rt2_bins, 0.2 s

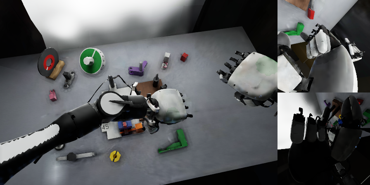R 412 -282 188, 10 30 -95, -80 -54 -26, 34, tips 43 104 69, 46 44 74, 27 74 4, 40 74 -9, 51 73 -27. L 359 -83 84, -59 -12 -80, 18 -98 1, 27, tips 36 -100 69, 35 -46 70, 12 -75 5, 24 -77 -10, 38 -77 -26. Camera 224 18 640, 42 -7 -90, -16 -99 0

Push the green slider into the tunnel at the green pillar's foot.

0 128 128 128 128 128 128 149 128 128 128 128 128 128 128 128 128 128 128 128 128 128 128 124 120 124 127 129 122 165 128 128 128 128 129 128 128 128 128 128 128 128 128 128 128
